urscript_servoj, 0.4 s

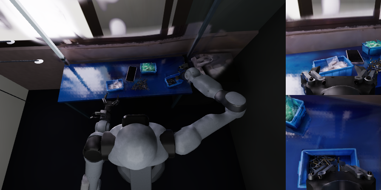R joints 40 29 -96 88 104 -38 3, 576 -346 48, 41 14 -90, 30 -95 -1, 6. L joints 101 -77 -34 -130 -10 15 2, 416 205 106, 95 -16 -25, -17 -98 -1, 90. Camera -39 -19 1201, 37 -2 -93, -4 -100 0
servoj([0.6989, 0.5016, -1.6798, 1.5380, 1.8088, -0.6611, 0.0466]) # right
rq_move(239) # right
servoj([1.7624, -1.3403, -0.5915, -2.2690, -0.1803, 0.2534, 0.0368]) # left
rq_move(0) # left

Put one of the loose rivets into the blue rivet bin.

servoj([0.7508, 0.5387, -1.8066, 1.5115, 1.8151, -0.5870, -0.0078]) # right
rq_move(255) # right
